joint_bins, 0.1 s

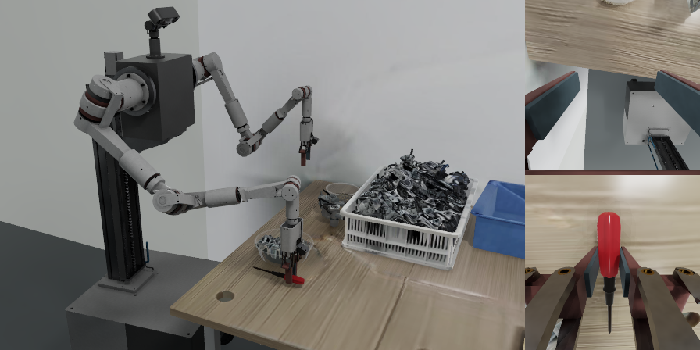R joints 148 -78 -113 -48 26 102 18, 669 -325 28, 0 0 -100, -17 -98 0, 21. L joints -114 -86 102 -113 -12 135 -19, 529 405 158, 1 -1 -100, 3 -100 1, 78. Torso joints 547. Base. Head 0 54. Camera 1039 -1707 892, -30 89 -34, 95 32 0

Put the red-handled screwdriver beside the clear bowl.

126 126 133 130 121 127 124 0 128 128 128 128 128 128 128 255 128 128 128 128 128 128
